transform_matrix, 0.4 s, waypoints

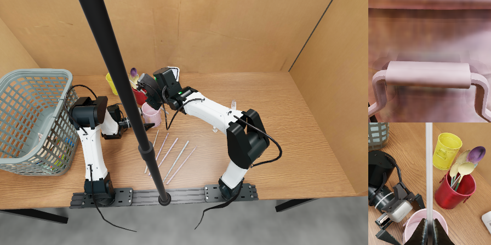R 359 78 251, 55 63 -54, 82 -52 24, 4. L 390 99 35, 32 -93 -14, -94 -33 2, 88. Camera -181 -49 852, 55 -3 -84, -4 -100 1
right matrix: 0.129 0.824 0.552 0.359 0.576 -0.516 0.634 0.078 0.807 0.236 -0.541 0.251; gripper: 0.004
left matrix: 0.064 -0.944 0.325 0.390 -0.131 -0.331 -0.935 0.099 0.989 0.018 -0.145 0.035; gripper: 0.088

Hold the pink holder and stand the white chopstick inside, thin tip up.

right matrix: 0.306 0.573 0.761 0.429 0.254 -0.819 0.515 0.111 0.918 0.036 -0.396 0.259; gripper: 0.000
left matrix: 0.063 -0.944 0.325 0.390 -0.131 -0.330 -0.935 0.099 0.989 0.016 -0.145 0.035; gripper: 0.082
